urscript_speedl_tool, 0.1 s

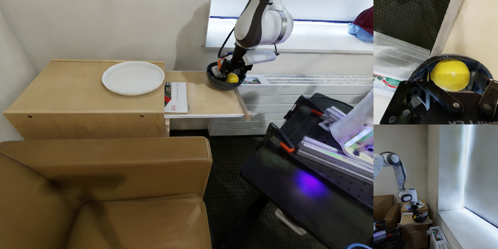R 232 444 729, -8 99 10, -92 -3 -40, 84. Camera 503, 4 71 70, 100 -6 0

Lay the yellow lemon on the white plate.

speedl(in_tool([0.000, 0.000, 0.000, 0.00, 0.00, 0.00]), a=5)
rq_move(1)
